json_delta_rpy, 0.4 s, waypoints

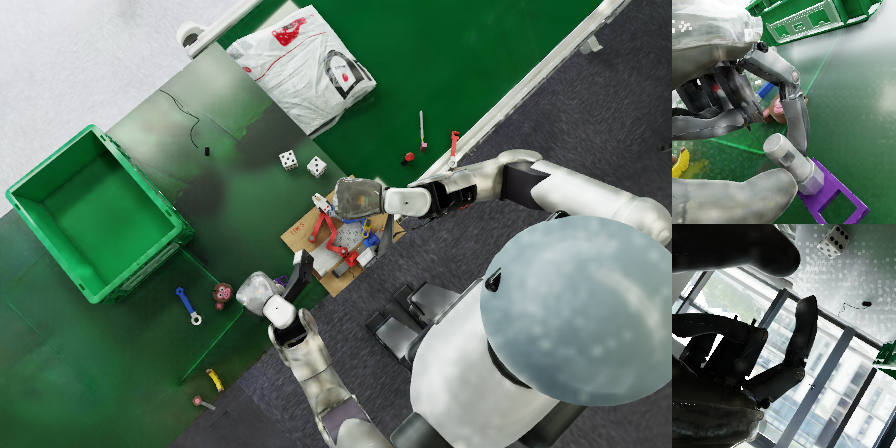R 395 20 225, 44 12 -89, 58 72 38, 17, tips 90 104 104, 39 135 132, 15 103 70, -4 109 76, -20 105 68. L 404 254 71, 0 1 -100, -98 -21 0, 13, tips 91 -111 95, 40 -132 129, 15 -102 70, -3 -112 70, -17 -107 70. Camera 246 168 1236, 14 -12 -98, -68 -73 -1

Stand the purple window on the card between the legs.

{"right": {"position": {"x": -16.8, "y": -134.7, "z": -37.7}, "rotation": {"roll": 4.6, "pitch": 8.5, "yaw": -15.8}, "grip": 0.23, "thumb": {"thumb_x": -0.3, "thumb_y": 0.7, "thumb_z": -0.1}, "index": {"index_x": 0.0, "index_y": -0.3, "index_z": -0.1}}, "left": {"position": {"x": -4.4, "y": -75.9, "z": 24.6}, "rotation": {"roll": 0.3, "pitch": -0.9, "yaw": -23.1}, "grip": 0.00, "middle": {"middle_x": 0.0, "middle_y": 0.0, "middle_z": 0.1}}}
